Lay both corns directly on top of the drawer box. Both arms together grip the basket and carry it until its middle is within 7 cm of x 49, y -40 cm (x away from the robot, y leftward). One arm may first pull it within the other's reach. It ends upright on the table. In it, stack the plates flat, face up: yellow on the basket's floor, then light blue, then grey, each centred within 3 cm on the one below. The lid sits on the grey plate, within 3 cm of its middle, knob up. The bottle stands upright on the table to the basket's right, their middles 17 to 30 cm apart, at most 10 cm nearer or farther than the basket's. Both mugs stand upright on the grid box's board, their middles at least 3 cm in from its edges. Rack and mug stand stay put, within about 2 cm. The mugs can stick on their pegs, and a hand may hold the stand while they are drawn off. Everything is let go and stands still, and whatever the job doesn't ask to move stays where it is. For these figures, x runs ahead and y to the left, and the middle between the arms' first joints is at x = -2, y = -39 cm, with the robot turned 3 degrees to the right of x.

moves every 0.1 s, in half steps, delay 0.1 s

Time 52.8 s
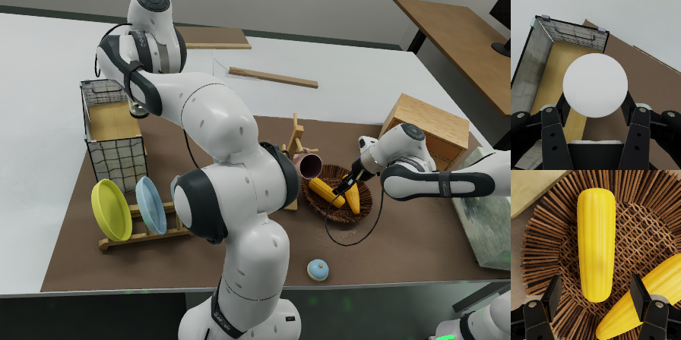C547 R612721438479596516562500578069e702611351 L435659470472586543580496560059e512614339

R469574526
R471568527
R469556529
R471542527
R471534525
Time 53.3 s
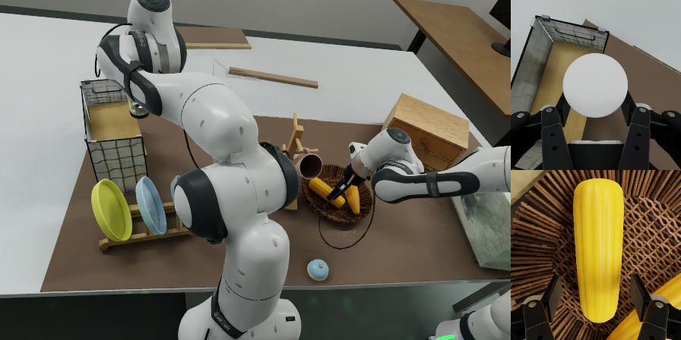C547 R611731439482598512563502578069e699615359 L435659470472586543580496560059e512614339

R472530523
R472530523
R472532523
R475534523
R476528522
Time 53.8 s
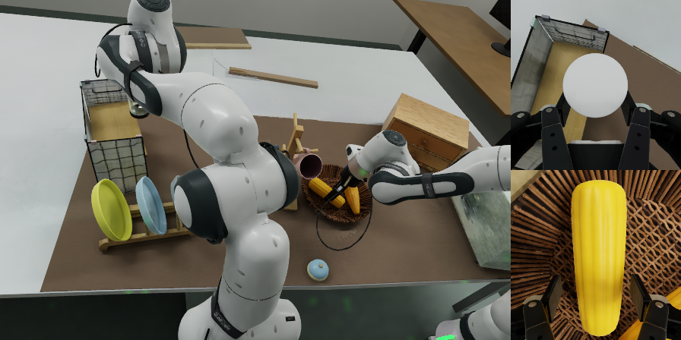C547 R610734440482598512563502578069e698616361 L435659470472586543580496560059e512614339

R476524522
R478516520
R478512520
R479512519504500501460
R481512517504500501460
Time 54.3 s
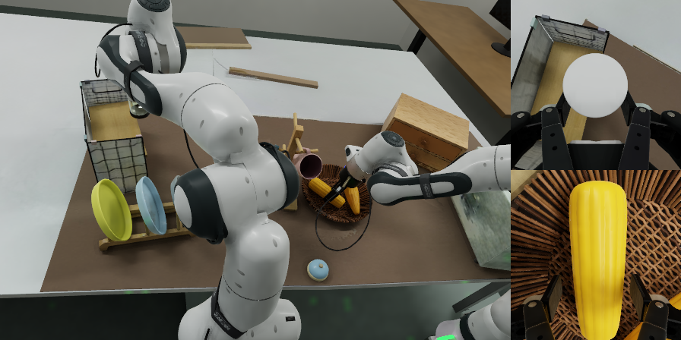C547 R609735440482598512563502578068e698616362 L435659470472586543580496560059e512614339

R481514517504500501460
R482514516504500501460
R483516514504500501460
R482516513504500501460
R485516510501500501460
